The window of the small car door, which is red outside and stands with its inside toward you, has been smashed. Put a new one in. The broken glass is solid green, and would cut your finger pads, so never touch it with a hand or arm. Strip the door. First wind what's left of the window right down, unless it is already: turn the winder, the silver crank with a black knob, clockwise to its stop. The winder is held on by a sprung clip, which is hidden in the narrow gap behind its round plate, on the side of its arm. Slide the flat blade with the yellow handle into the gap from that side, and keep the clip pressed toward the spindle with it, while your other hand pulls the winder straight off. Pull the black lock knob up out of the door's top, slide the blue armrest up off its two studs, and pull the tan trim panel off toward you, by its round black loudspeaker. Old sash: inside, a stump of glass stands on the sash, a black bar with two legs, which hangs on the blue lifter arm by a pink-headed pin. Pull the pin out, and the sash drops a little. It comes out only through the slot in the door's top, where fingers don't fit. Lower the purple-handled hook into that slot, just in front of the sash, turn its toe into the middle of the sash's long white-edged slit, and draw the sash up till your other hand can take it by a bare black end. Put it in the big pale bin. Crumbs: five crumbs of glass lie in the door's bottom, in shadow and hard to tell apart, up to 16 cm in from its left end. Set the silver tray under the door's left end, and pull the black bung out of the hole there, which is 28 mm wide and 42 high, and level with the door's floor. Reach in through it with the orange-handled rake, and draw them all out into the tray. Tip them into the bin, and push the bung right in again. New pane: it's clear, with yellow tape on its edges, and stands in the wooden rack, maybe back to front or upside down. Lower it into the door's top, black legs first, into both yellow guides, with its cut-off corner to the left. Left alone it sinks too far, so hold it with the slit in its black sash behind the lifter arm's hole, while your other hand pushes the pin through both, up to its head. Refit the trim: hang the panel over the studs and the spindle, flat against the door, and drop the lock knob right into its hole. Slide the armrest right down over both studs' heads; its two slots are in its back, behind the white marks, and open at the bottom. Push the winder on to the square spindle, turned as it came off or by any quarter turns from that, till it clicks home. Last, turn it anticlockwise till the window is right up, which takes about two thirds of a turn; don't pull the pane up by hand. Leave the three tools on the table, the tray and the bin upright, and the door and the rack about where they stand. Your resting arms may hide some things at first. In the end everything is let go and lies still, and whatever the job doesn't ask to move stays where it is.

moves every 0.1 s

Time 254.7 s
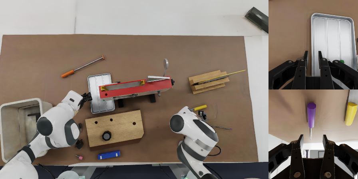C582 R607702229571569491512500599047e599574155 L434709271516589543596475515026e406579164

L504518503
L504517503
L505514504
L505512504
L505510504
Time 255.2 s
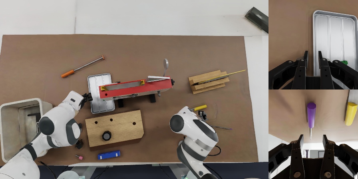C582 R607702229571569491512500599047e599574155 L434712271516589543596475515026e406580167

L505508504
L505508504
L505508504
L505507504500499499474
L504505504500499499474
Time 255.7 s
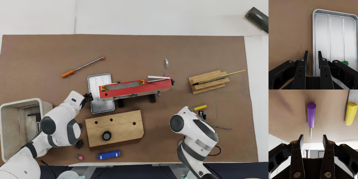C582 R607702229571569491512500599047e599574155 L435713271516589543596475516017e406580168

L503503504500500499475
L501501503500500500491
hold
hold
hold
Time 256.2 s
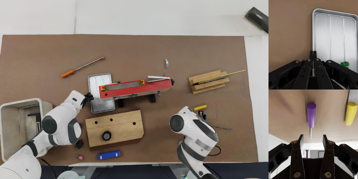C582 R607702229571569491512500599047e599574155 L435714272516589543596475516004e406581170

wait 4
L500495500
L499491499
L491490498
L483489496
L473489494
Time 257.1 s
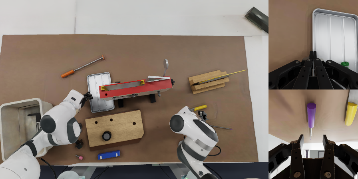C582 R607702229571569491512500599047e599574155 L433713273516589543595474517004e405581170

L467489492
L464488491
L464487490
L468480489
L472473489
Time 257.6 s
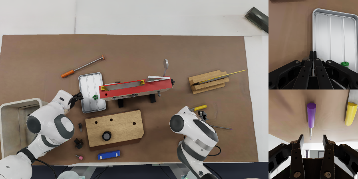C582 R607702229571569491512500599047e599574155 L420713272517589542595474518004e402580167

L479462489
L485454489
L489452488
L489453487
L491465487
